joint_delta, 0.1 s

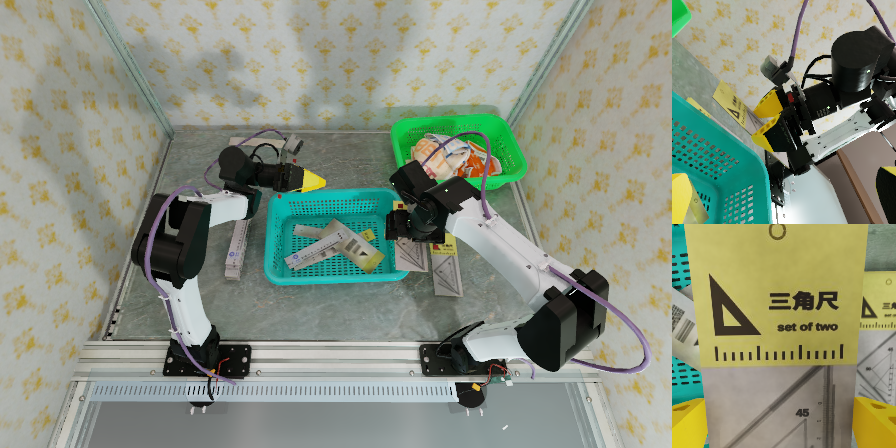R joints 30 82 72 -67 8 33, 259 -178 158, 26 0 -96, -6 -100 -1, 73. L joints -11 112 63 73 85 -78, 350 42 241, -17 -98 3, -55 12 82, 92. Camera -112 3 855, 50 -1 -87, 0 -100 0

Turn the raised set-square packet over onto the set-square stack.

R501499500486501500495 L500498502506499497501
